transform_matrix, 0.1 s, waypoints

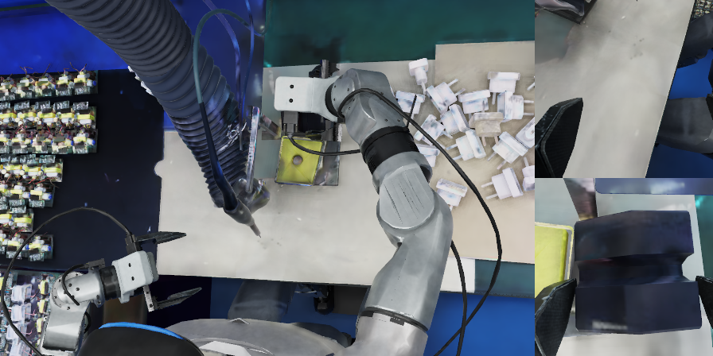R 370 -14 49, 13 58 -80, 99 -7 11, 82. L 114 171 85, 26 -74 -62, -94 -34 0, 82. Camera 153 -200 860, 12 30 -95, 4 -95 -29
right matrix: -0.013 0.991 0.133 0.370 0.810 -0.068 0.583 -0.014 0.587 0.115 -0.801 0.049; gripper: 0.082
left matrix: 0.214 -0.940 0.265 0.114 -0.584 -0.341 -0.737 0.171 0.783 0.003 -0.622 0.085; gripper: 0.082

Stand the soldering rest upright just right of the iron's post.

right matrix: 0.016 0.993 0.116 0.365 0.827 -0.078 0.556 -0.045 0.561 0.087 -0.823 0.083
left matrix: 0.211 -0.941 0.266 0.114 -0.584 -0.339 -0.737 0.172 0.784 0.000 -0.621 0.085
